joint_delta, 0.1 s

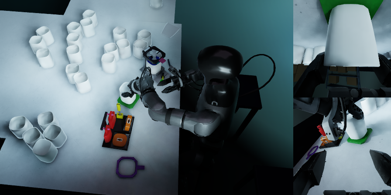R joints 10 -46 20 -16 63 -3 20, 247 -113 88, 75 64 -17, 50 -71 -49, 79. L joints -91 15 -88 38 56 -19 -46, 407 -45 82, 64 -11 -76, 15 99 -1, 73. Camera 58 608 1090, 20 -53 -83, -94 -35 0

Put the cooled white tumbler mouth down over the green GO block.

R500500500500500500500501 L508497495504505504507486
